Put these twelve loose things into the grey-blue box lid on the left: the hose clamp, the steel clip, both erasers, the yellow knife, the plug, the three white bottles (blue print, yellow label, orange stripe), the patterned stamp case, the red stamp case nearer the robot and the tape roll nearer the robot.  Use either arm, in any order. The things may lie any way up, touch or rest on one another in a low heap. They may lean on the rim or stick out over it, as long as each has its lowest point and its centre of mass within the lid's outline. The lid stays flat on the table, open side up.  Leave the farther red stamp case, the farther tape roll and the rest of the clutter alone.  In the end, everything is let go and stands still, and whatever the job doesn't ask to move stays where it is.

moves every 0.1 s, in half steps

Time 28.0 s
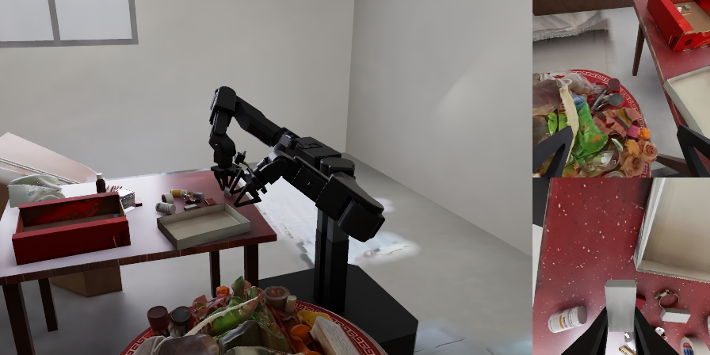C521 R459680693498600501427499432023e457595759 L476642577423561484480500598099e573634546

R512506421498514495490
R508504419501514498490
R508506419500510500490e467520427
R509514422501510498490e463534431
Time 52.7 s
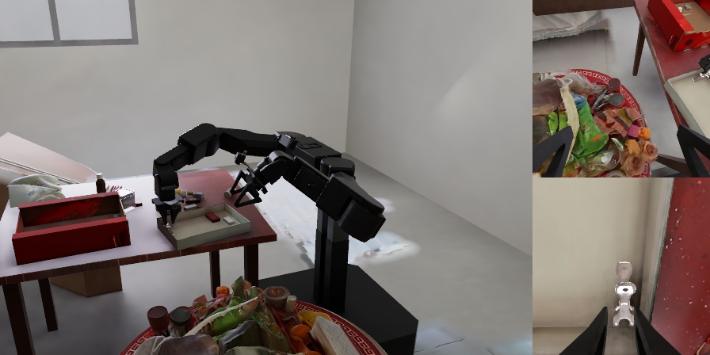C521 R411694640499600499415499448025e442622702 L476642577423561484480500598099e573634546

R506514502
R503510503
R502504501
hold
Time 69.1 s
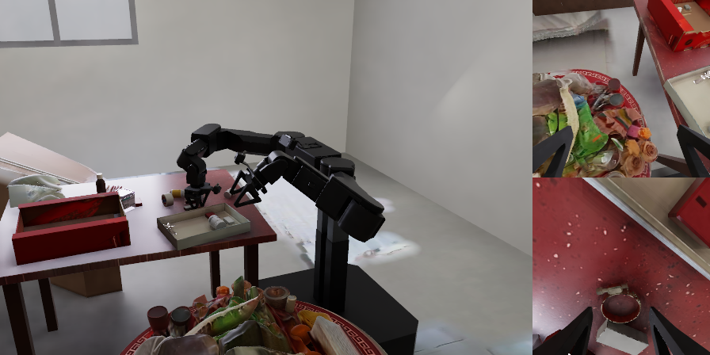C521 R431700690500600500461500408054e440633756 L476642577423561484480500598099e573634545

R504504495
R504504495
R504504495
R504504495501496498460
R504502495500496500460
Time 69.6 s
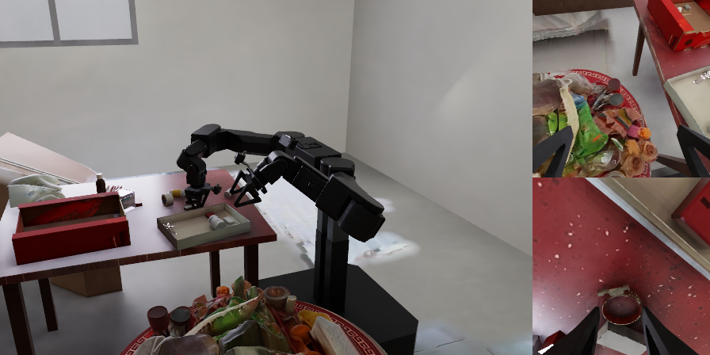C521 R431701690500600500462500407038e440634756 L476642577423561484480500598099e573634545

R503500493500498500460e498490493
R503500497500498500465e500488496
R502498501502498501465
R503500503502498501465
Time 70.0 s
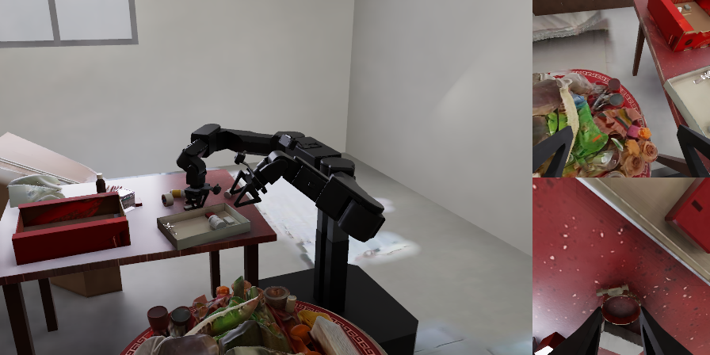C521 R431701689501600499462499407036e440633756 L476642577423561484480500598099e573634545

R504482501
R504464501
R502436501
R495414496
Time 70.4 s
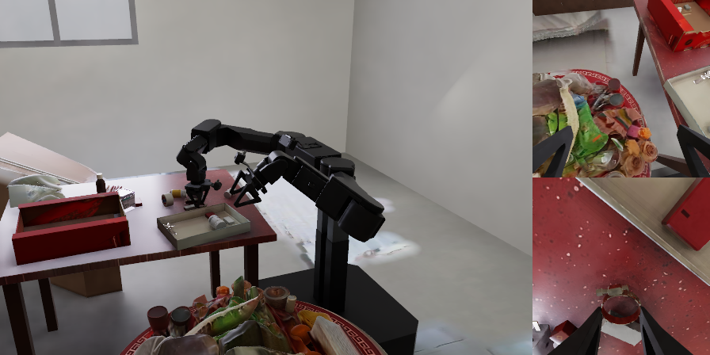C521 R432694690502600500463501407036e441628755 L476642577423561484480500598099e573634545

R493440497
R494474498
hold
hold
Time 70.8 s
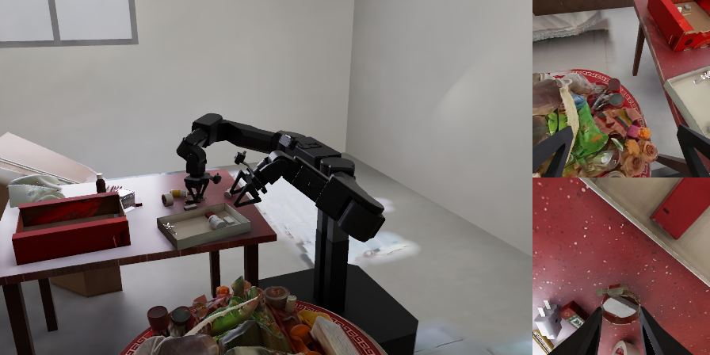C521 R431689689499600500463500407036e442622755 L476642577423561484480500598099e573634545

hold
hold
hold
hold
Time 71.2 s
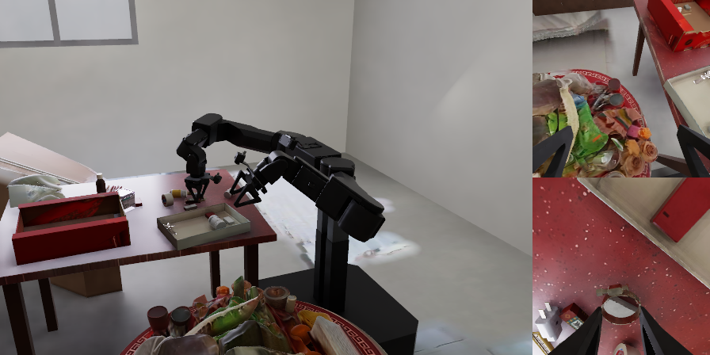C521 R432689689501600500463500407036e442622755 L476642577423561484480500598099e573634545

hold
hold
R501486487500504500490
R504474474500508500490
R512470447499514502490
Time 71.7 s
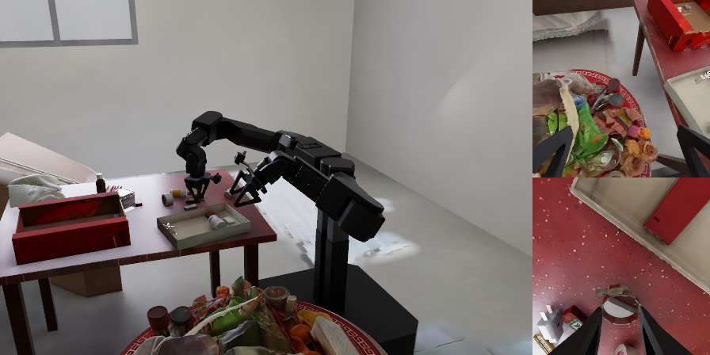C521 R433687686502600499459500409036e442618751 L476642577423561484480500598099e573634545

R512476432499520504490
R518488432502522501490
R516490433502524501490e508448426
R513488434503524503490e509456428
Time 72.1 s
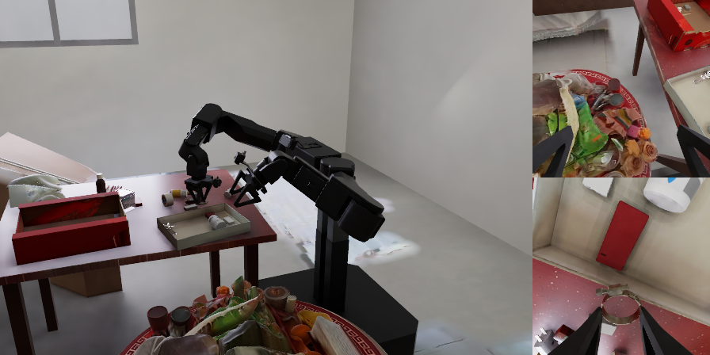C521 R436686672501600499443500418036e443609738 L476642577423561484480500598099e573634545

R514486432503524503490
R515492430502522501490
R515492430500522500490
R513492430499524502490e499502448
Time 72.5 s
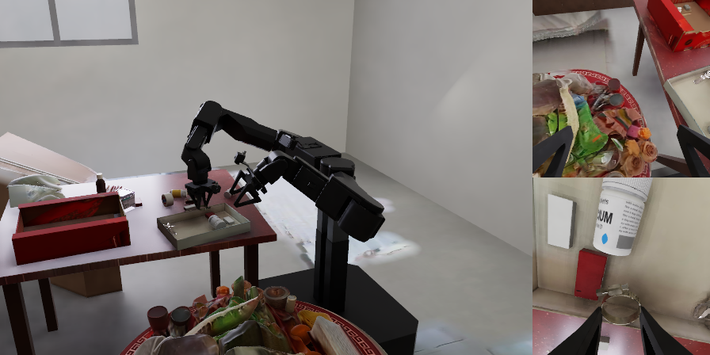C521 R439685658501600500430501429036e445604725 L476642577423561484480500598099e573634545

R515492430501522503490e498512452
R522498423496518499490
R526512422499516497490
R528516425500516496490
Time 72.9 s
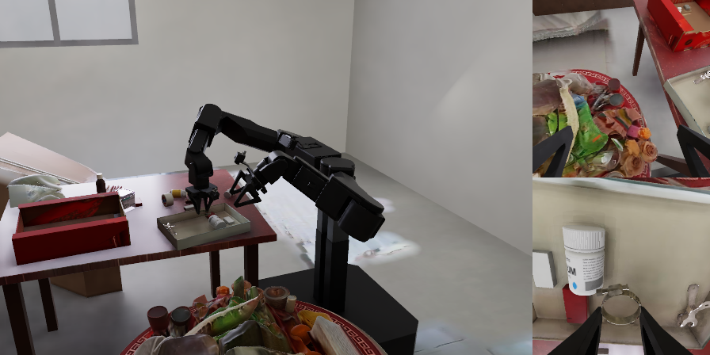C521 R442685644499600500420499440036e445606714 L476642577423561484480500598099e573634545

R522518429499514497490e499526442
R517530440499512497490e496534451
R520534450498508495490
R515528461500506496490
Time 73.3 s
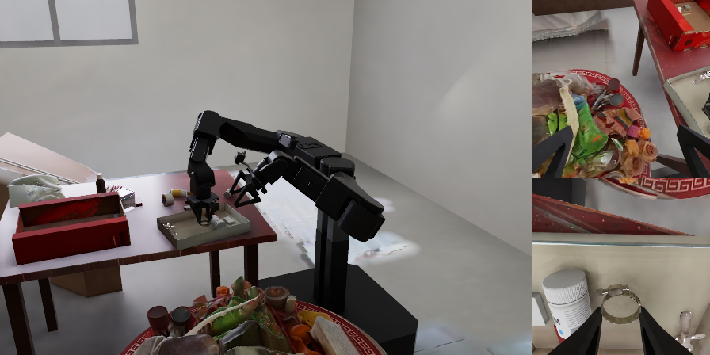C521 R445690634499600500416499446036e446610704 L476642577423561484480500598099e573634545

R510526474
R508526484
R507526492
R506522491
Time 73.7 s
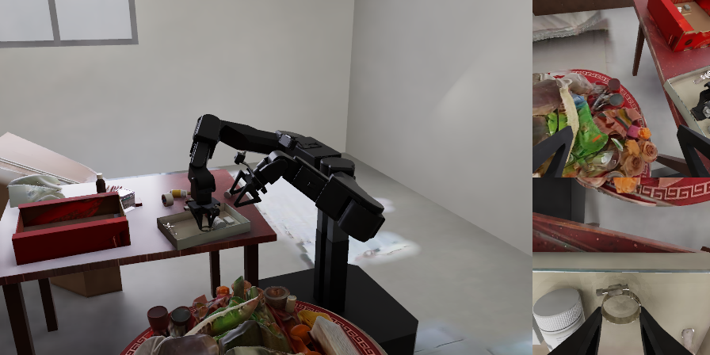C521 R446694631500600500415500447036e445613701 L476642577423561484480500598099e573634545

R505520493
R503520497
R503520499500502500490
R503522499e490524503
